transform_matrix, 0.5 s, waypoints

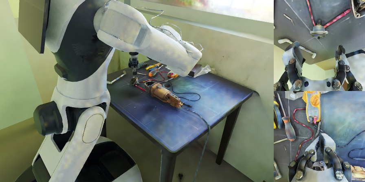R 525 -23 131, 49 11 -86, 10 -99 -7, 0. L 330 110 105, -1 0 -100, -53 -85 0, 81. Camera -336 -725 649, 53 65 -55, 77 -64 0
right matrix: 0.865 0.100 0.492 0.525 0.054 -0.993 0.108 -0.023 0.499 -0.067 -0.864 0.131; gripper: 0.000
left matrix: 0.846 -0.533 -0.006 0.330 -0.533 -0.846 0.003 0.110 -0.007 0.001 -1.000 0.105; gripper: 0.081

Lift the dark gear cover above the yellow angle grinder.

right matrix: 0.759 0.111 0.641 0.614 0.090 -0.994 0.065 0.009 0.644 0.008 -0.765 0.095; gripper: 0.036
left matrix: 0.838 -0.545 0.000 0.330 -0.545 -0.838 -0.001 0.110 0.001 0.001 -1.000 0.043; gripper: 0.082
